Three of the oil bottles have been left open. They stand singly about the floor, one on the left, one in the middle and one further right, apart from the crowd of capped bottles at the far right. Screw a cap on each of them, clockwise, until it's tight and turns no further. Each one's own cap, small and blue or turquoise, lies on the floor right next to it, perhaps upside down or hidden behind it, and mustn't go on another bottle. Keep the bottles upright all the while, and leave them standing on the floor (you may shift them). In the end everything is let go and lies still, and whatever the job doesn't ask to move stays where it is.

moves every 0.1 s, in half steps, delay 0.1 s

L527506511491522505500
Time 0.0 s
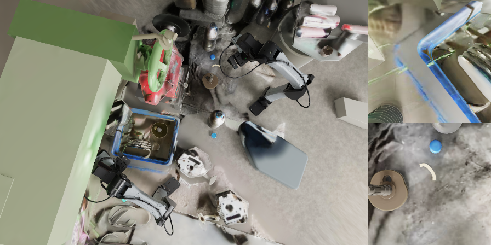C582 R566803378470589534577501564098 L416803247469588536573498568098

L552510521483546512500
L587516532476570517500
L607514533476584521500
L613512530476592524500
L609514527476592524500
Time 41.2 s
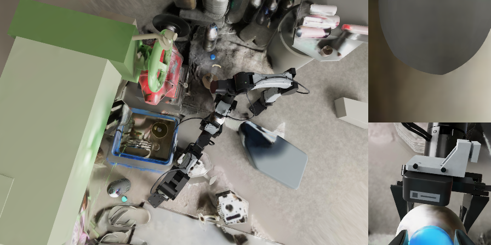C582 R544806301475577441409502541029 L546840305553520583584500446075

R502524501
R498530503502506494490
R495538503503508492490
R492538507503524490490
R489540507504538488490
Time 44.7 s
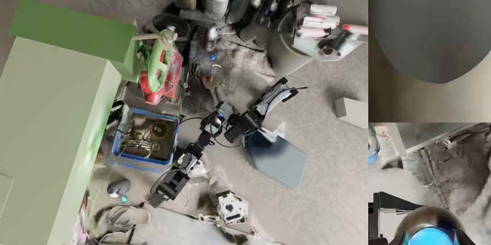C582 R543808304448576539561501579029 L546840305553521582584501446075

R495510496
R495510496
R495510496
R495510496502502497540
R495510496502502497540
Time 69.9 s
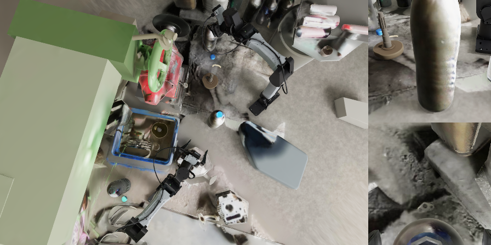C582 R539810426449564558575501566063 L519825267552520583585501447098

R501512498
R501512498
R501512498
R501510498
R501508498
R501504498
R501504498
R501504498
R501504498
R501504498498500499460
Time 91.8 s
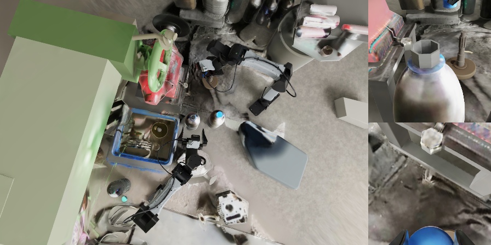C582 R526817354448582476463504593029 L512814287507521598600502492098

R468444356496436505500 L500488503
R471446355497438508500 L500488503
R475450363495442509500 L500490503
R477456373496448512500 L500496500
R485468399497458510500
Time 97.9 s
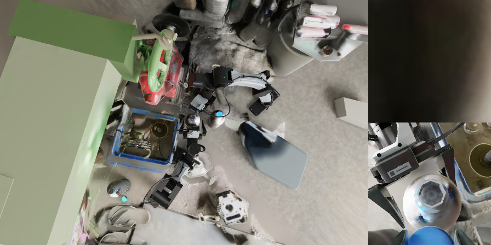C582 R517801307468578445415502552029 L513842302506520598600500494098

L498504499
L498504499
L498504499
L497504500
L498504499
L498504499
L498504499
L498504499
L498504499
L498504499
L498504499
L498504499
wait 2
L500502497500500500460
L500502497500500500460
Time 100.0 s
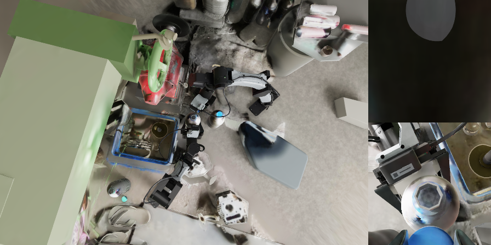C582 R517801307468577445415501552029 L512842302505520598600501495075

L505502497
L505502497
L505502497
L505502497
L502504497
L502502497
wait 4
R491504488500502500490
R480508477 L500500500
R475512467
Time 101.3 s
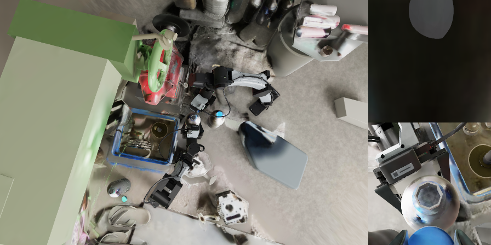C582 R516801307468577445415501552029 L512842302505520598600501495075

R471518462
R469532465502504494490
R467540471503504492490
R467544477503504490490
R466544481503504492490
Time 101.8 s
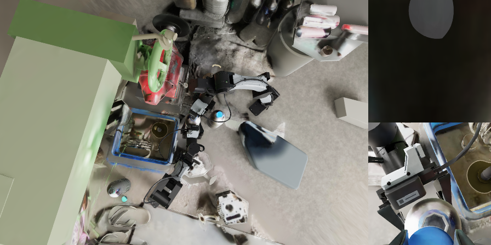C582 R515798301465575444414498552029 L512842302505520598600501495075

R474548487503504492490
R483558492504502488490
R495566496505502484490
R495554496503502490490
R498546496503502492490
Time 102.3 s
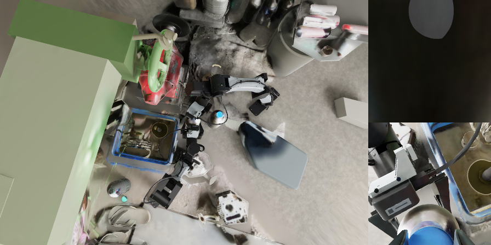C582 R511804299466576445415500552029 L512842302505520598600501495075

R504536495502502494490
R505534497
R504538498502502494490
R498544499503504492490
R493548502503508490490
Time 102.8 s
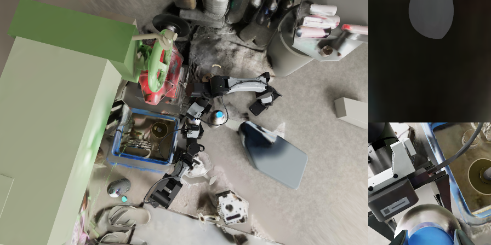C582 R512806299465575445415499553029 L512842302505520598600501495075

R491548505503524490490
R489542507503538492490
R494536508505550491490
R494536508506556489490
R494536511504560488490
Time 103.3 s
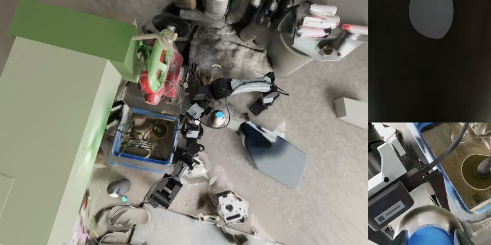C582 R511809299456575450424499565029 L512842302505520598600500495075

R494536511503560487490
R496536512501562488490
R496536512501562488490
R497536513503562490490
R497536513503562490490
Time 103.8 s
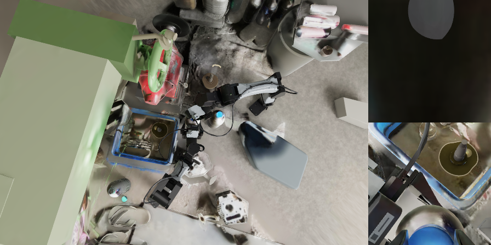C582 R511809299443575467450500586029 L512842302505520598600500495075

R497536513502562491490
R497534513502564491490
R497532513502564494490
R497532513502564494490
R499532512502562494490
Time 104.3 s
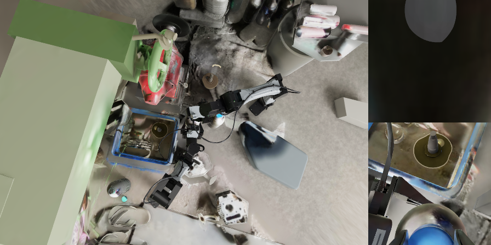C582 R511809300436576488482501598029 L512842302505520598600501494075

R497530510504562495490
R493530509504562495490 L494502501
R491532511504562495490 L493502499498496496490
R493530509505562497490 L493502499498496496490
R493524509505562497490 L493500499499496494490
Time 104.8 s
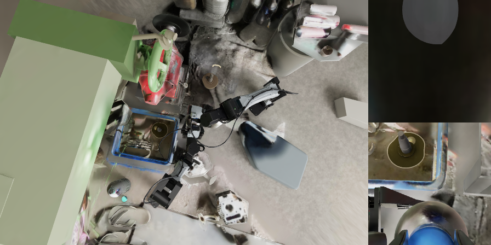C582 R512809300437577509515502599029 L513842302507520598600503492075

R491522511507564498490 L493502499499496494490
R489520514503570502490 L489504501499492492490
R480516512501568508490 L486504502499490489490
R473512509502562514490 L483504502499488489490
R468508508503556515490 L483504502499488489490
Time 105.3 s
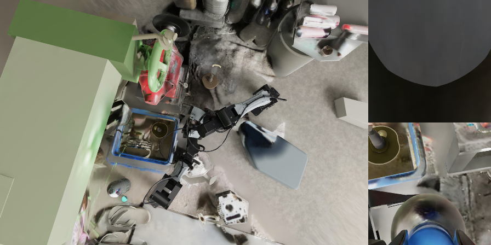C582 R514810300448581526542497591029 L514842302510520597599505489075

R473508505507538513490 L486504502499490492490
R476506504507524513490 L487504500499492492490
R479508504509514512490 L489502501499492494490
R483508502509508507490 L492502501499494494490
R483508502511506506490 L492502501499494494490
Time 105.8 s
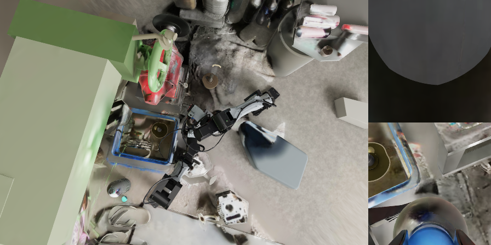C582 R513810300451580534557501582029 L513842302508520598600503492075

R483508502512506507490 L492502501499494494490
R483508502512506507490 L492502501499494494490
R483508502511506506490 L492502501499496494490
R483508502511506506490 L492502501501496496490
R483508502512504507490 L492502501501496496490
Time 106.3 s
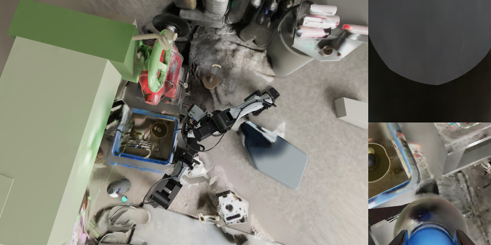C582 R513810300451580534558501581029 L513842302508520598600503492075

R483508502512504507490 L492502501499494494490
R485508503513504505490 L492502501499494494490
R485508503512504504490 L492502501501494496490
R485508503512504504490 L493502499501496496490
R485508503511504506490 L494502501
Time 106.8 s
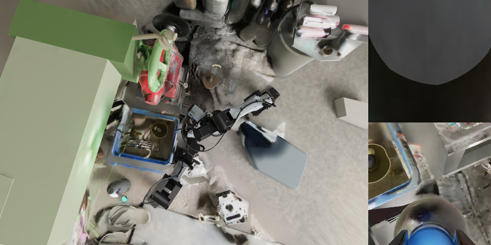C582 R512810300451580534558501581029 L513842302507520598600502492075

R485508503511504506490 L494502501
R485508503512504504490 L494502501
R485508503512504504490 L494502501
R485506503511504506490 L494502501501496496490
R485508503511504506490 L494502501
R485508503511504506490 L494502501
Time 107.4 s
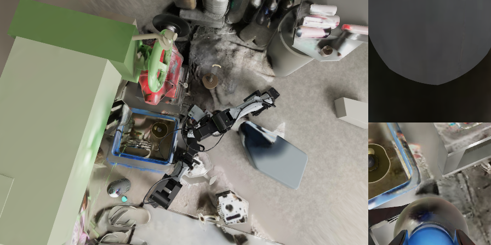C582 R512810300451580534558501581029 L513842302507520598600502492075

R485508503512504504490 L494502501
R485508503512504504490 L494502501
R485508503511504506490 L494502501
R486508505511504506490 L494504501
R486508505512504504490 L494502501
R491508505512504504490 L497502500
R491506505512504504540 L499502502
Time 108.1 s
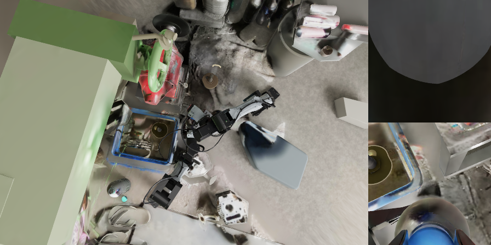C582 R512810300450580534558502581029 L512842302507520598600501493075

R491508505512504504540
R492508504510504503526
R492510504512504501500
R495510503512504501500
R493510502510504503500
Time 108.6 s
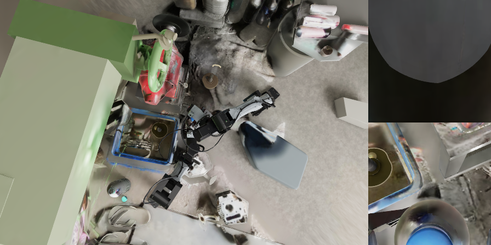C582 R511810300450579535559502581069 L512842302506520598600501494075

R492512501512502501500
R493512502510502500500
R489510494509470502500
R485506486509438502500
R507506495514416495500
R518506504517410491500
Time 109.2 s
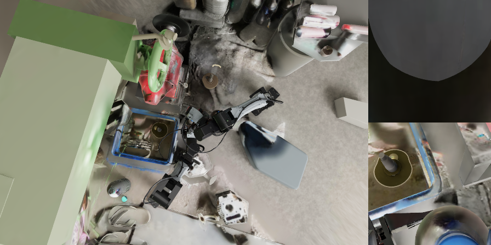C582 R508809296440576523545508589069 L512842302506520598600501494075

R517518508520408490500
R511534499520406488500
R511542493520404488500
R509540489515402491500
R506532492512410494500
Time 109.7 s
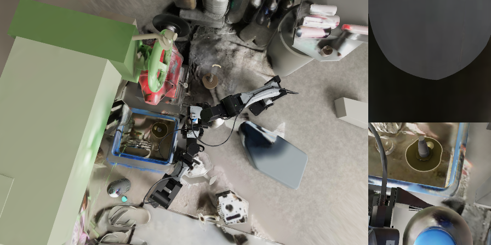C582 R511807298436576492492504600069 L512842302506519598600501494075

R502526497510418497500
R502524494507442498500
R502522491504462498500
R502524491504478498500
R498524499504488495500
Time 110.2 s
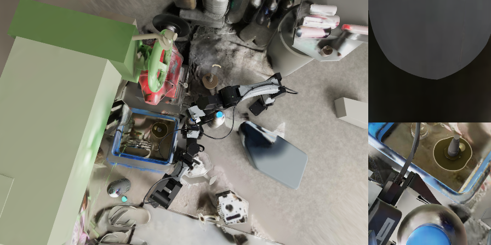C582 R511807298442576471456501590069 L512842302506519598600501494075

R496526505504496495500
R495526506504498495500
R494526508504500495500
R494526508504500495500
R494526508504500495500
R494526508504500495500
R494526508504500495500
R493526509504500495500
R494526508504500495500
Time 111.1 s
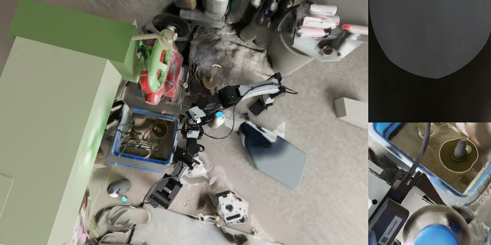C582 R512807297443576468452501588069 L512842302506519598600501494075

R495524503504500495500
R496524502504500495500
R496524502504502495500
R496524502504502495500
R496524502504502495500
R496524502504502495500
R496524502502502494500
R496520502
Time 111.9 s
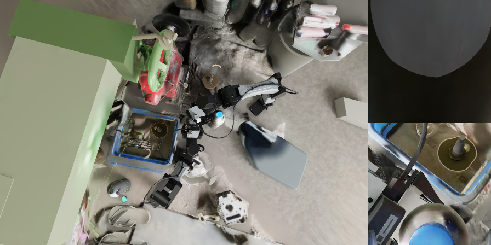C582 R512808298444577469452501588069 L512842302506519598600501494075

R494516501
R494516501
R494518501
R494516501
R494522501
R494528501
R496526502502502497460
R496518502502502497460
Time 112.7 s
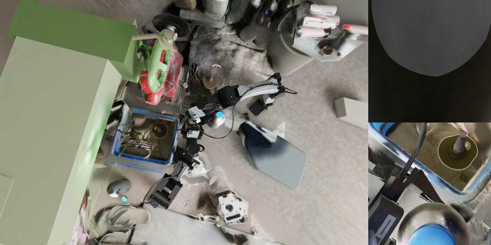C582 R512810298444577469452501588060 L512842302506519598600501494075

R496510502501502498460
R496508502501500498470
R497508500501500498472
R497508500501500498472
R497508500501500498472
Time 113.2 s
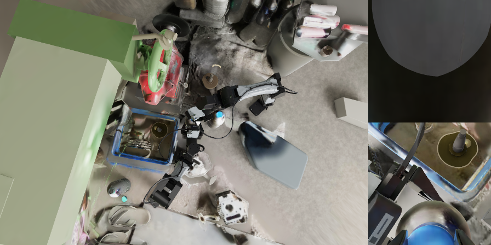C582 R512811298445577469453501588029 L512842302506520598600501494075

R495508506501520498490
R493510509501540498490
R495510513501552498490
R499512514501558498490
R499512514501560498490
R500514516501560498490
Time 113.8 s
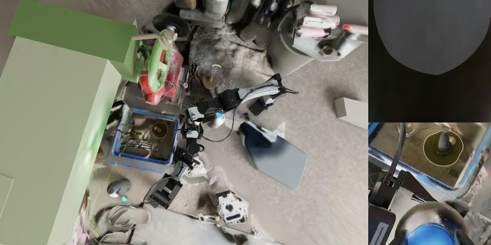C582 R511811299439577481471501596029 L512842302505520598600500495074

R500512516501562498490
R502512514502562497490
R500512516502562497490
R496512515501562498490
R497510513503562500490
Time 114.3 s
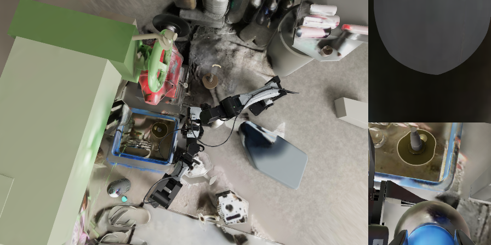C582 R511811299437577501503501600029 L512842302506520598600501493074

R499508514503562500490
R498506516502564501490
R496506515502568504490 L496502499
R491502511499566507490 L494502501
R485500506500562510490 L493502499
